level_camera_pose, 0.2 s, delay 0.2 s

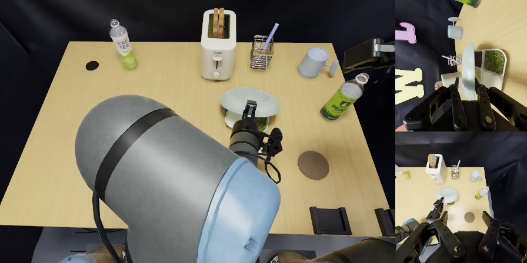R 310 318 296, 2 88 48, 100 -1 -3, 87. L 155 615 405, 24 40 88, -11 92 -39, 40. Camera 740, -2 89 46, 100 2 0
R578580324502588548600499497087 L539654351524540588489592461040

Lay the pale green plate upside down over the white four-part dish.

L538660349523546586488589456048
